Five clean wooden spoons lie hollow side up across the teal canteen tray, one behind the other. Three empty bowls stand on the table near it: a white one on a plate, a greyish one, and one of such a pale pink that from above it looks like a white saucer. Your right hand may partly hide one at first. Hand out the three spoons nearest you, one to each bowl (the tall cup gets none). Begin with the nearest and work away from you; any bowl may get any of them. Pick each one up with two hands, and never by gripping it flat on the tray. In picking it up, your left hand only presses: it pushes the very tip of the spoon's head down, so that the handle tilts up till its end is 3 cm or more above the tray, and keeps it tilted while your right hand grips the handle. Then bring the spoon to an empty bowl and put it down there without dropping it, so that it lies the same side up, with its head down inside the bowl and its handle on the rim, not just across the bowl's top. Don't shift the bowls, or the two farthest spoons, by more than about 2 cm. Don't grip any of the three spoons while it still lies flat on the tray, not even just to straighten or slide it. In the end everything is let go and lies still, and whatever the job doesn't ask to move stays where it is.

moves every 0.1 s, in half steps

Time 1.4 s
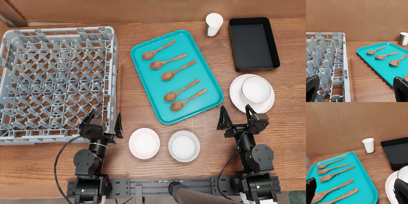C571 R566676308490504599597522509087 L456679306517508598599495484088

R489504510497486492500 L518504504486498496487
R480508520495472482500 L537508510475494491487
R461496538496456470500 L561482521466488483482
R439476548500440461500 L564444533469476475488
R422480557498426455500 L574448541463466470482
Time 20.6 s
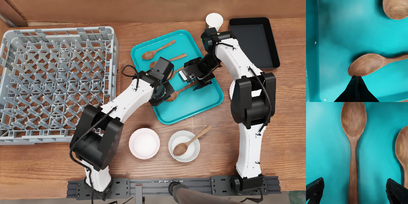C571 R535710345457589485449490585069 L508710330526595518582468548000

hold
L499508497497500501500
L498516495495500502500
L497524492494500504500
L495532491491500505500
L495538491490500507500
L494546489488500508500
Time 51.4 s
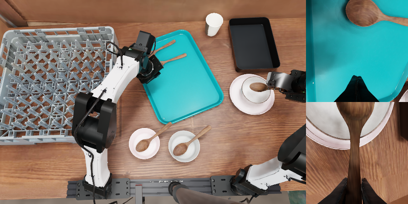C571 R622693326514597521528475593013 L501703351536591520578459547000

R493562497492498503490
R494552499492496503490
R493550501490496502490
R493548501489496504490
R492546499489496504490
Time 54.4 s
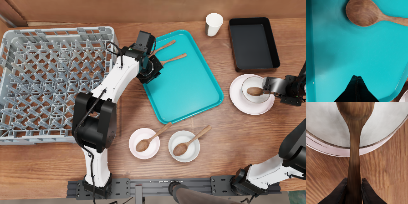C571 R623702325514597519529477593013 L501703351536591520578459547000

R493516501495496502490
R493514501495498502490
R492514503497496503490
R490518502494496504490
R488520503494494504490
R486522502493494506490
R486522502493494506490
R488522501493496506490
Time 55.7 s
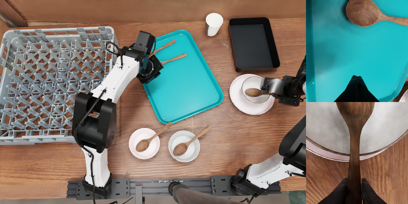C571 R622704326513598518528479594013 L501703351536591520578459547000

R501498498500500500540
R499500502500498500540
R497500501500498500531
R497500501500498500506
hold
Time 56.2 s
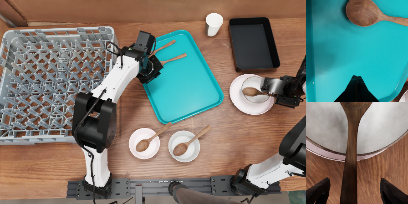C571 R622704326513598518528479594055 L501703351536591520578459547000

hold
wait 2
R514436508510498493500
R531374518519500487500
R553338508520498485500
R574330500520500485500
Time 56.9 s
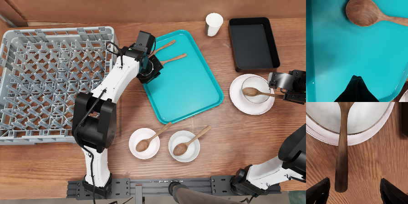C571 R624693326515597520527476593056 L501703351536591520578459547000

R575388483508498492500
R568444484499496502500
R534496487492494508500
R509534491490494513500
R493534497492494512500
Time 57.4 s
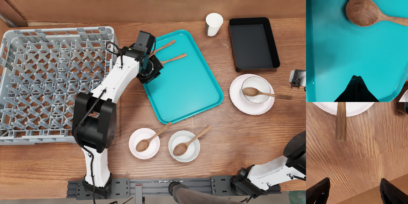C571 R635680321518597519528477593056 L501703351536591520578459547000

R493524497495496511500
R492522499496496509500
R495520498496498509500
R495520498496498509500
R494520499498498510500
R494520499498498510500
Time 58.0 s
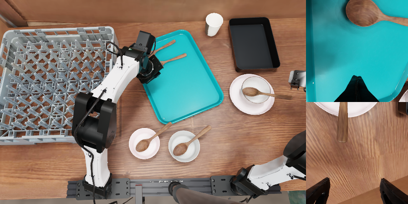C571 R635680320517597519527477594056 L501703351536591520578459547000

R494520499498498510500
R495520498496500509500
R496520498496500509500
R496516498497500507500
R496512498498500505500
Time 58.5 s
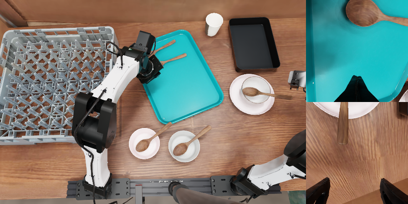C571 R634682321515597518527478594056 L501703351536591520578459547000

R496510498
R496512498498500505500
R497512497498500505500
R497510497498500505500
R497512497498500505500
R496510498498500505500
R496512498498500505500
R496510498498500505500
R496510498498500505500
R496510498498500505500
R496510498
R496510498
R498510499
R498508499
R498508499
R498508499
R498508499
R498508499
R498508499
R498508499
R498508499
R500506500
R501504498
R500504500
hold
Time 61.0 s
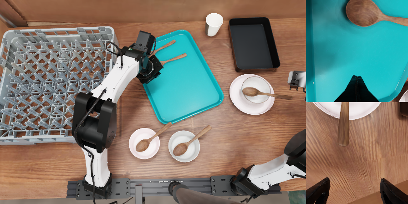C571 R634682321515597518527479594056 L501703351536591520578459547000

done
